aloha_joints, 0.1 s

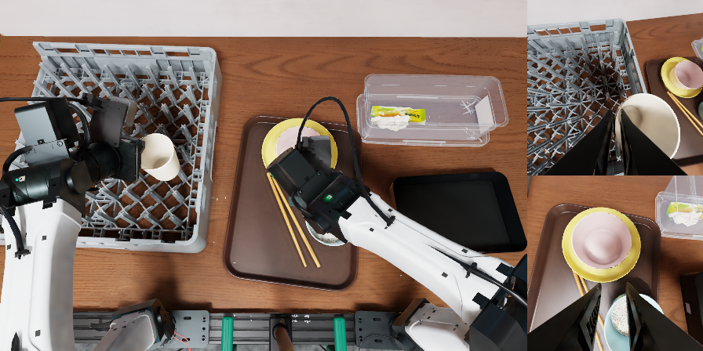R joints 45 91 57 -35 26 37, 300 -66 107, 54 -8 -84, -1 -100 9, 32. L joints 14 72 61 -45 22 21, 327 272 215, 60 -21 -77, -24 -97 7, 9. Camera 63 34 791, 34 1 -94, 0 -100 -1
[0.247, 1.258, 1.071, -0.787, 0.377, 0.359, 0.10, 0.788, 1.580, 0.995, -0.611, 0.460, 0.651, 0.36]

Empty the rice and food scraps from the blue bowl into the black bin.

[0.247, 1.258, 1.071, -0.787, 0.377, 0.359, 0.00, 0.935, 1.573, 1.070, -0.776, 0.633, 0.867, 0.36]
